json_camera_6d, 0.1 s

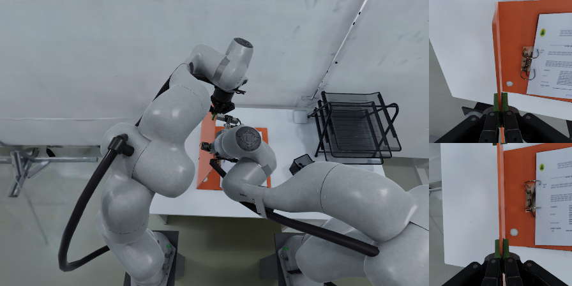R -7 28 988, -28 11 95, 95 17 26, 4. L 0 -112 1059, -28 61 75, 96 16 22, 4. Camera 1144, 0 -47 -88
{"right": {"position": [-0.007, 0.028, 0.988], "rotation": [0.131, -0.980, 0.151, 0.950, 0.167, 0.262], "gripper": 0.004}, "left": {"position": [0.000, -0.112, 1.059], "rotation": [-0.014, -0.779, 0.627, 0.961, 0.163, 0.224], "gripper": 0.004}}

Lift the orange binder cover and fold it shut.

{"right": {"position": [0.042, 0.028, 0.990], "rotation": [0.185, -0.969, 0.163, 0.883, 0.237, 0.406], "gripper": 0.000}, "left": {"position": [0.044, -0.109, 1.056], "rotation": [-0.091, -0.769, 0.633, 0.882, 0.233, 0.410], "gripper": 0.000}}
